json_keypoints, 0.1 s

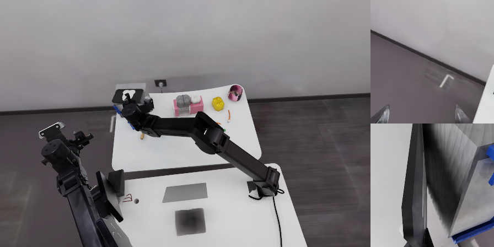R 423 245 162, 86 42 -29, -34 3 -94, 4. L 218 423 262, 78 44 -45, 48 -88 -2, 56. Camera -115 12 931, 46 -3 -89, -10 -100 -2
{"right": {"points": [320.4, 194.5, 196.9, 427.2, 245.1, 172.8, 419.1, 245.7, 150.3]}, "left": {"points": [124.1, 370.2, 315.7, 235.9, 389.1, 260.9, 199.4, 456.0, 262.5]}}

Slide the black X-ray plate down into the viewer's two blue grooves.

{"right": {"points": [319.7, 194.0, 199.9, 425.7, 244.3, 173.1, 418.9, 244.8, 154.3]}, "left": {"points": [124.2, 370.2, 315.7, 235.1, 390.7, 260.8, 200.1, 454.5, 262.3]}}
